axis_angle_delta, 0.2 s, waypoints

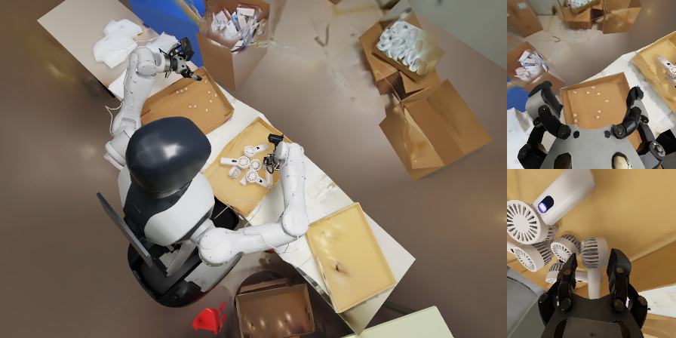R 434 -82 58, -13 29 -95, 65 -70 -30, 58. L 459 440 279, 77 -32 -56, -39 -92 -1, 120. Camera 72 -350 1423, 20 21 -96, 73 -68 0

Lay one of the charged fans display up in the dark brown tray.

right position: -0.4 0.3 -1.5; rotation: -0.77 0.41 0.49 0.4; gripper: 5.5
